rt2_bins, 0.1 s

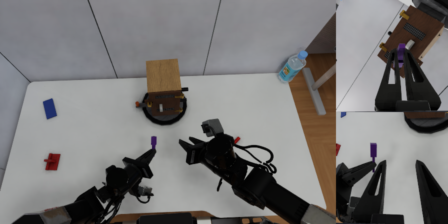R 281 -77 216, 64 53 -55, 29 -84 -46, 37. L 271 37 143, 72 -61 -32, 37 74 -57, 10. Camera 72 -12 879, 42 -1 -91, -5 -100 -1

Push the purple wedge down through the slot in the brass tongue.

0 128 134 129 128 133 131 158 129 126 130 125 125 125 255
